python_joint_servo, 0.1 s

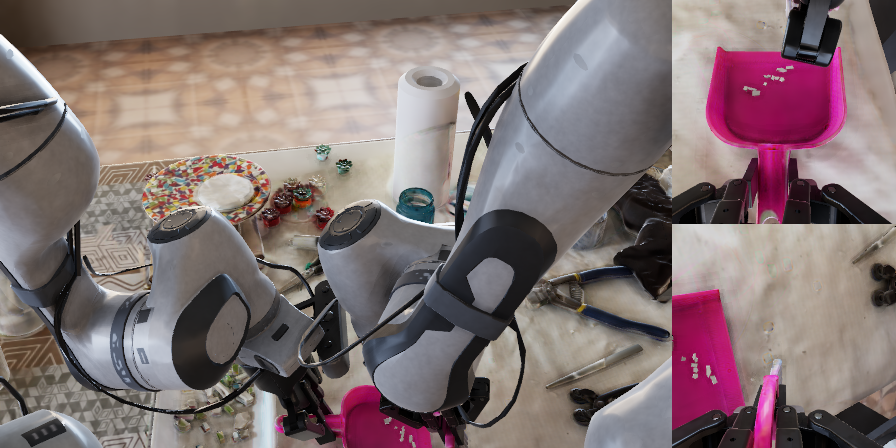R joints 9 -9 32 -165 -15 140 71, 240 -160 58, -5 -36 -93, -31 -88 36, 11. L joints 35 24 -67 -160 1 178 68, 291 -14 40, -7 -40 -92, -99 14 2, 28. Camera -349 82 887, 76 -13 -63, -17 -99 0
right.servo_j([0.163, -0.153, 0.558, -2.875, -0.258, 2.451, 1.235])
right.gripper.move(0.011)
left.servo_j([0.614, 0.421, -1.172, -2.794, 0.012, 3.102, 1.179])
left.gripper.move(0.028)

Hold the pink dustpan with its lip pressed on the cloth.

right.servo_j([0.139, -0.088, 0.563, -2.867, -0.320, 2.507, 1.285])
right.gripper.move(0.000)
left.servo_j([0.607, 0.382, -1.181, -2.789, 0.003, 3.079, 1.158])
left.gripper.move(0.000)
